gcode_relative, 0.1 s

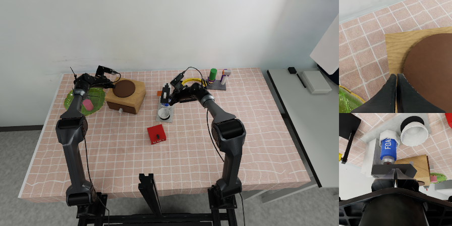R 473 -90 155, 45 50 -74, -76 65 -2, 0. L 608 251 134, 60 -31 -74, -45 -89 1, 0. Camera -158 -44 950, 55 -3 -83, -6 -100 0

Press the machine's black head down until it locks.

T1 G91 G1 X-0.2 Y0.1 Z-1.8 A-0.2 B0.0 C-0.1 S0.0
T2 G91 G1 X-0.5 Y-0.6 Z0.1 A-0.1 B0.0 C-0.1 S0.0
